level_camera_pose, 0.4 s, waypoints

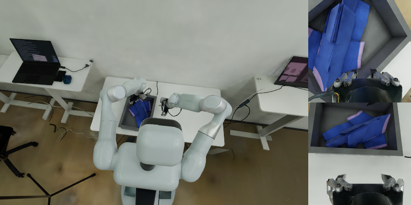R 100 1310 626, -27 95 18, 20 -13 97, 91. L -169 1354 696, -30 94 -14, -74 -33 -58, 32. Camera 1466, 2 88 47, 100 -2 0
R525827407473595518520487597091 L458838424470594486426467442032

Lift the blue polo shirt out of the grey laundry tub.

R525827407472594518520487597091 L456849423470594486425467443031
